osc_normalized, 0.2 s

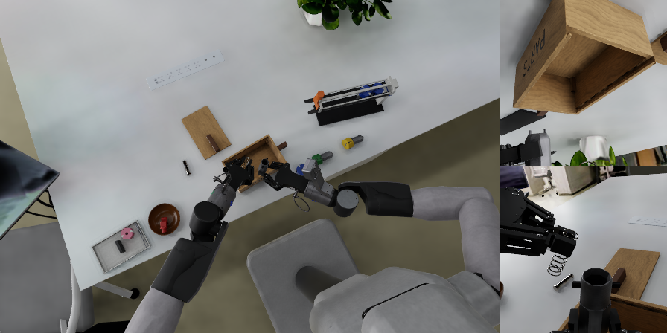R 450 45 157, 75 64 -18, 60 -76 -24, 25. L 482 93 214, 51 -63 -59, 80 60 4, 14. Camera 283 172 1120, 20 -9 -98, -41 -91 0

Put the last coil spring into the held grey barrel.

[0.000, 0.000, 0.000, 0.000, 0.000, 0.000, 0.65, -0.032, -0.131, 0.140, -0.181, -0.115, 0.012, 1.00]
